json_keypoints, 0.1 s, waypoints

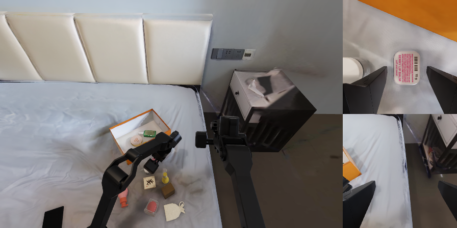R 355 -243 280, 75 -4 -65, -4 -100 2, 86. L 380 31 24, 19 31 -93, 86 -52 0, 53. Camera -62 -58 841, 70 1 -71, 2 -100 0
{"right": {"points": [264.7, -237.5, 358.9, 357.7, -190.0, 279.5, 353.0, -295.7, 281.3]}, "left": {"points": [356.9, -5.8, 136.1, 410.7, 12.5, 24.4, 348.4, 50.2, 24.3]}}

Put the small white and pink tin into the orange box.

{"right": {"points": [264.7, -237.5, 359.0, 357.7, -189.9, 279.6, 352.9, -295.8, 281.3]}, "left": {"points": [360.0, -3.5, 127.2, 400.1, 22.7, 15.1, 363.6, 44.9, 15.4]}}
